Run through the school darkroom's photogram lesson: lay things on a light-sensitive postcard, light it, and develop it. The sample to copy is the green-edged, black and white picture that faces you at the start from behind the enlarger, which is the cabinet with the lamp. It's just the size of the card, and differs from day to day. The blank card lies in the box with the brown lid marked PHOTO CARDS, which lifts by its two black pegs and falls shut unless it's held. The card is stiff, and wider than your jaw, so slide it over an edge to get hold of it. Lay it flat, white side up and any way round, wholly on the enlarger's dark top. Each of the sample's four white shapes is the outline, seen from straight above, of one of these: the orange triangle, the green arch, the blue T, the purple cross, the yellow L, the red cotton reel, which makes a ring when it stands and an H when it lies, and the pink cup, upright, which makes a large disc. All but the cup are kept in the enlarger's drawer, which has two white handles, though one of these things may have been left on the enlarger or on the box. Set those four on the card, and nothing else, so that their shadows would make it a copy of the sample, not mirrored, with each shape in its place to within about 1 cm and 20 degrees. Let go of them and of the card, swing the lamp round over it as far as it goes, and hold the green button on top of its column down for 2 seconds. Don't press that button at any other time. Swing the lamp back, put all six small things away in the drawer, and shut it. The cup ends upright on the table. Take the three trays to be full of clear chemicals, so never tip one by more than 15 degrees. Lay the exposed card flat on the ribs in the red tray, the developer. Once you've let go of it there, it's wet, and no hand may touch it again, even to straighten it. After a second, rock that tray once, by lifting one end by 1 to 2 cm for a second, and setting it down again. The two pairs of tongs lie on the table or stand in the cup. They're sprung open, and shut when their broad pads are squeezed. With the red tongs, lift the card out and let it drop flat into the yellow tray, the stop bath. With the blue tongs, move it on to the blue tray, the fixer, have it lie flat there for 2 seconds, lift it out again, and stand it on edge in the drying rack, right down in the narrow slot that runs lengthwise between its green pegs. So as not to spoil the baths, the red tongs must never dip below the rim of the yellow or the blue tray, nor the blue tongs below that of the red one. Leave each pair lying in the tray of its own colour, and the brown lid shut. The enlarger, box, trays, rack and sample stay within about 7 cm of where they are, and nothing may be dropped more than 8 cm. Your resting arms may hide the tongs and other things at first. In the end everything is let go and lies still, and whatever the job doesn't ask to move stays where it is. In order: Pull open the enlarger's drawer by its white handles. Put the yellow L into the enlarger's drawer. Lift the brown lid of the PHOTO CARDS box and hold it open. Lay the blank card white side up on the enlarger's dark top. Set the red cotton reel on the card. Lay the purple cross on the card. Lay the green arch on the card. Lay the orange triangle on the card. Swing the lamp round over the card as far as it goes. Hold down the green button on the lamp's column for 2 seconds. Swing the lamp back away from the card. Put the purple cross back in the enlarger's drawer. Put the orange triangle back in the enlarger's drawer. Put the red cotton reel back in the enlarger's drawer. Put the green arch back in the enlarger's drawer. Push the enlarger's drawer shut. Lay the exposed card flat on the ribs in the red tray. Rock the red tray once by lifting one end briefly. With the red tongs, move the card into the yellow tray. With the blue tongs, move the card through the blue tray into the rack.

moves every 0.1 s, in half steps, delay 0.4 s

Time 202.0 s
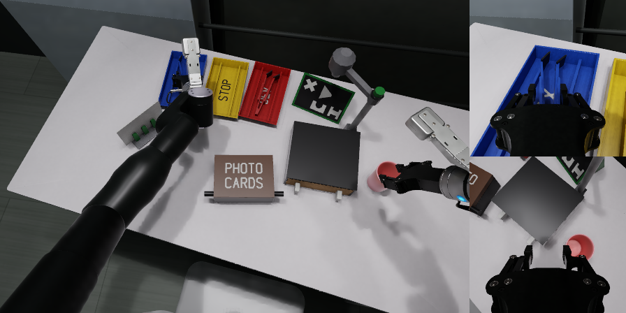C568 R579662304477588541413500451039e611599199 L459707401473556578404482480033e437655283

L496396447487534499534
L485428421484544500523
L487452406481552499506
L483466399480554501500
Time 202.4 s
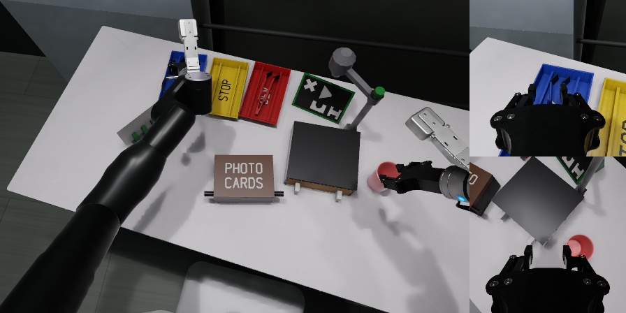C568 R579662304477588541413500451039e611599199 L459689399475557578403481483039e432655283

L481464401480552501500
L478464404479552506500e328370500
L472460404479554508500e344340491
L468458407481552507500
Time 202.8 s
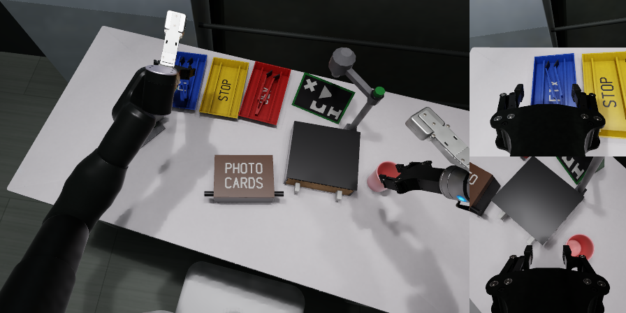C568 R579662304477588541413500451039e611599199 L458677383501569573403482518067e413655279

L472460404481552505500
L475464409481550505500
L478464406479550506500e458406466
L481470424483540505500e472436472
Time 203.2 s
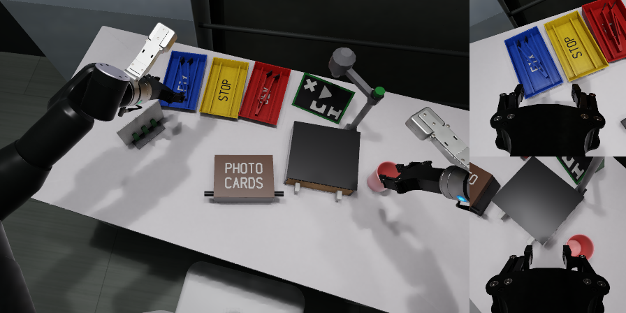C568 R579662304477588541413500451039e611599199 L456671362527580554419489557067e383634277

L484476442486530504500e482458478
L491486475494514502500
L498494494
hold
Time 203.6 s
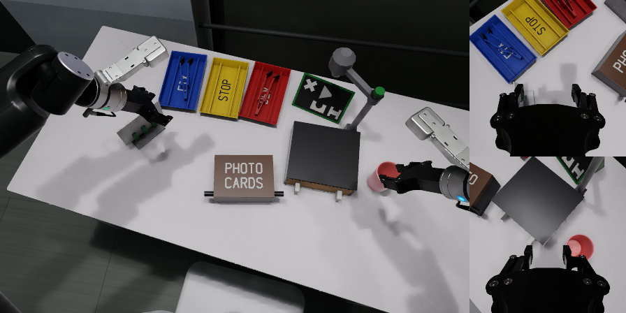C568 R579662304477588541413500451039e611599199 L453665344539587531442497582067e372614271

hold
hold
hold
hold
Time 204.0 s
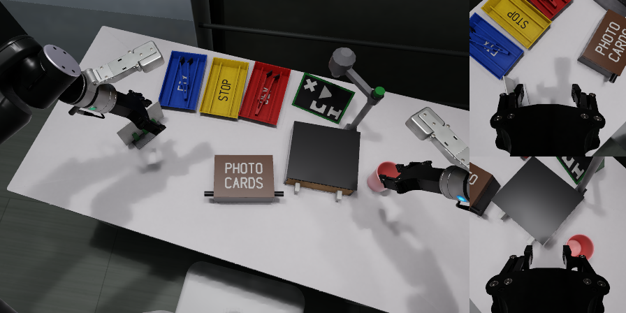C568 R579662304477588541413500451039e611599199 L452662339541588523451500587067e370609269

hold
hold
hold
hold
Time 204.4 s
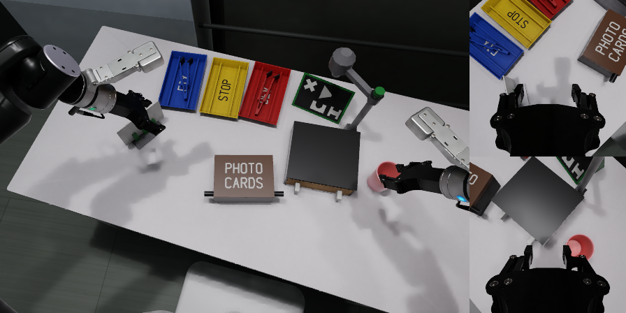C568 R579662304477588541413500451039e611599199 L452662339541588523451500587067e370609269

hold
hold
hold
hold
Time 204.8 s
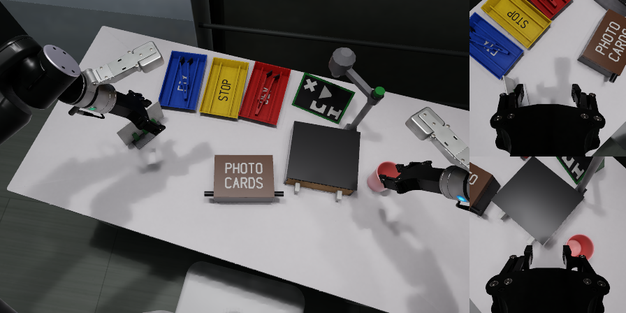C568 R579662304477588541413500451039e611599199 L452662339541588523451500587067e370609269

hold
hold
hold
hold
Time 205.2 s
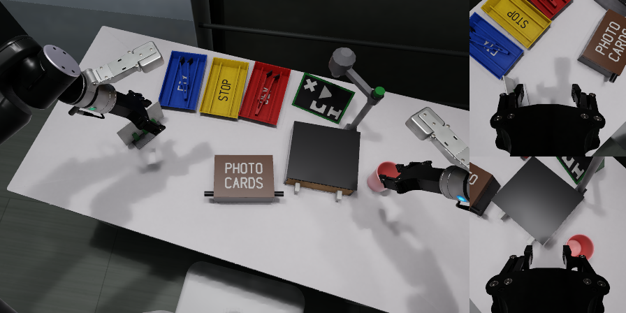C568 R579662304477588541413500451039e611599199 L452662339541588523451500587067e370609269

done
